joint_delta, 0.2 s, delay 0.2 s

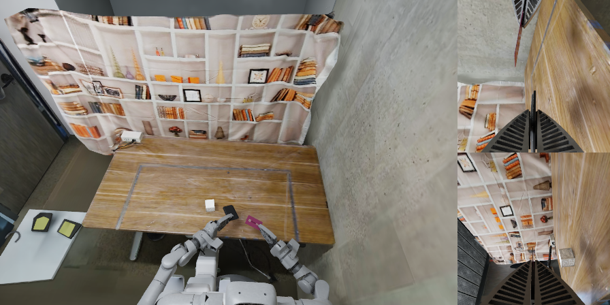R joints -78 -10 17 -95 92 -59 27, 424 -113 125, 74 67 7, -5 15 -99, 1. L joints 73 36 8 -108 61 -25 -2, 484 50 107, 70 -68 -22, -21 9 -97, 8. Camera -69 68 1366, 63 0 -78, 3 -100 2

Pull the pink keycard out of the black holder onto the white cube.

R500500500500500500500499 L543462552473650614513492
